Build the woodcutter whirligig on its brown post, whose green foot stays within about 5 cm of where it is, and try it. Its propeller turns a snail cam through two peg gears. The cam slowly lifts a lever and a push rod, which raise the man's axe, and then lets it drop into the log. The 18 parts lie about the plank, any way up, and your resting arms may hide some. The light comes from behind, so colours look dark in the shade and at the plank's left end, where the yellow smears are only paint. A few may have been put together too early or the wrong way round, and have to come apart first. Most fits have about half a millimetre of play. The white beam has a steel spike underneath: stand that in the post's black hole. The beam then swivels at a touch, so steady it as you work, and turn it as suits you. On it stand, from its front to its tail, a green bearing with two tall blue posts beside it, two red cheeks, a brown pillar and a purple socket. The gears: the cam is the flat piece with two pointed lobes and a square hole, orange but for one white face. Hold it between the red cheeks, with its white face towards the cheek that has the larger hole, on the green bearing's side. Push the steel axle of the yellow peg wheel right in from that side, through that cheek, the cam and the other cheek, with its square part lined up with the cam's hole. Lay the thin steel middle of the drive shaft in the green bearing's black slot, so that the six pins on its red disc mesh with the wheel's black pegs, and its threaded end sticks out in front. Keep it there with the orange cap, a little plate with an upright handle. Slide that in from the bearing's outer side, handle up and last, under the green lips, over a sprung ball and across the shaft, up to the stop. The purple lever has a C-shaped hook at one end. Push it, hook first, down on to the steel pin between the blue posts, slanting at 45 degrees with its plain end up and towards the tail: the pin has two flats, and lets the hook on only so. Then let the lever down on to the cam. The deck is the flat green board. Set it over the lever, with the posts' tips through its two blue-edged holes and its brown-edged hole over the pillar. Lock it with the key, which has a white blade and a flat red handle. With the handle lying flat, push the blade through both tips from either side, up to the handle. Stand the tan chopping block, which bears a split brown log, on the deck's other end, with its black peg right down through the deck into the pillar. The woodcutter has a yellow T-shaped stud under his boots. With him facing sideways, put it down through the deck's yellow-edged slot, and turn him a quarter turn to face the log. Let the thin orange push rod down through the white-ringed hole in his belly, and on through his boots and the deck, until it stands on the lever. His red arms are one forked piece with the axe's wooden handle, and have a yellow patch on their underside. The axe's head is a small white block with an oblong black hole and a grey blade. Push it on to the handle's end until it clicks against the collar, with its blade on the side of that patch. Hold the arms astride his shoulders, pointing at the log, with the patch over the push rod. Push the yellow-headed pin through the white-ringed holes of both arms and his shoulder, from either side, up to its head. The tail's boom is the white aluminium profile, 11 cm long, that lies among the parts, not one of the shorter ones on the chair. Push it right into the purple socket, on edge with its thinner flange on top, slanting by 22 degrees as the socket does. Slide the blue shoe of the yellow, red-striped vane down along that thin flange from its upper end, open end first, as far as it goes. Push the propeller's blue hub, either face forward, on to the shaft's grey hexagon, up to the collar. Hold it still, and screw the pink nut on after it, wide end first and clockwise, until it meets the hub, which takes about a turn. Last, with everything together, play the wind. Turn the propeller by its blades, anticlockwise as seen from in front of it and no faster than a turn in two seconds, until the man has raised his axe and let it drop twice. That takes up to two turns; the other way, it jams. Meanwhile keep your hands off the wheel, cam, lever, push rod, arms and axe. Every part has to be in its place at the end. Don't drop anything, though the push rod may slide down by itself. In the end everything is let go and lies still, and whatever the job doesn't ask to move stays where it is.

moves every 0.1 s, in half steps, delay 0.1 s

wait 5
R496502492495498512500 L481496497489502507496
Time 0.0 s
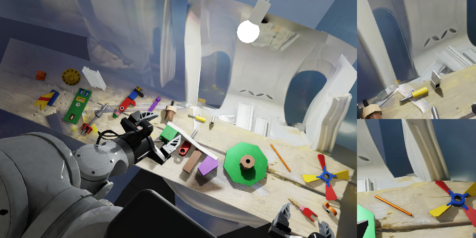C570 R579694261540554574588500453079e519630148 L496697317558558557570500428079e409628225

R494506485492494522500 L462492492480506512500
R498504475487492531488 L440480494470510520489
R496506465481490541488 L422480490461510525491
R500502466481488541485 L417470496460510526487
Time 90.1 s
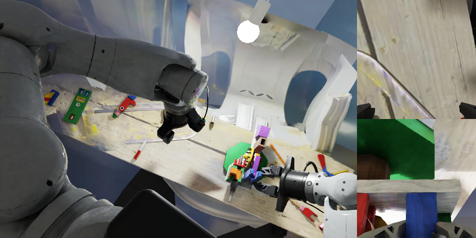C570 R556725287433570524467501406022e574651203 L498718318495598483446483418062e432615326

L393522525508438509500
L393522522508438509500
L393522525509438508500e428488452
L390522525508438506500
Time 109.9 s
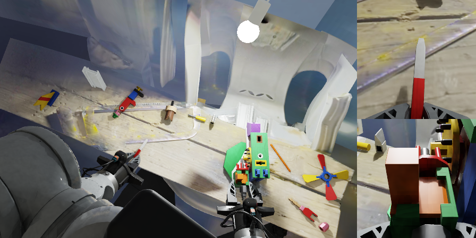C570 R548729284502551586600500498036e556647166 L470738306537572559587494452008e396629264

R508498496500486500490 L574412474468514455493
R510500498500486500490 L582410474464516449493
R510500498500486500490 L584412474464516449493
R510498498500486500490 L584422474463518454493e497478529
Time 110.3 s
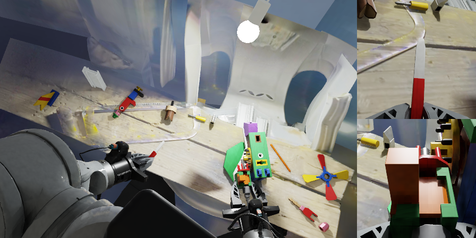C570 R550729283493551586600500508036e560646166 L485721300565567536574455450008e391618274

R510498498500486500490 L590434471461518457493e504504514
R510500498501486498490 L594450475459518458493
R508500499501488498490 L603462474458522460493
R508500499500488500490 L607480472456522463493
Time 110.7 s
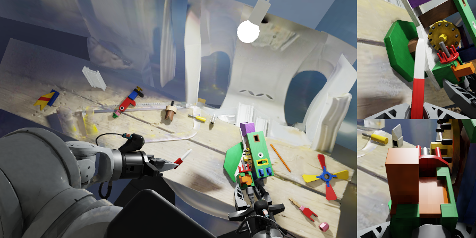C570 R551729283485551585598500517036e565644167 L504709291587549505547421461008e393620278

R510498501500486500490 L611490473453524466493
R511498499500486500490 L614496473455524467493
R510500501500486500490 L616498474455524467493
R510500501500488500490 L606510477455526470493
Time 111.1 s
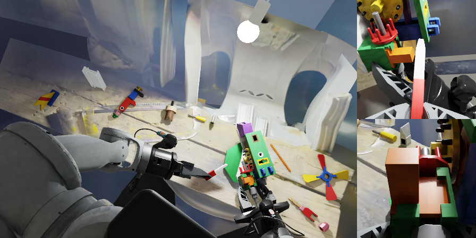C570 R553729282477551583596500527036e568643169 L526706283594522475519403487008e408640279

R510500501501488498490 L597522484459526474493
R507500501501490498490 L566520503479514488493e599548515
R507500501500492500490 L539512512
R504498501 L513504513
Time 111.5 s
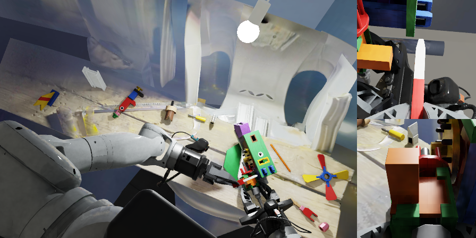C570 R555729282471551581594500534036e571643170 L542708279591501459504400508008e430654282

L505502507
L502502504
hold
hold
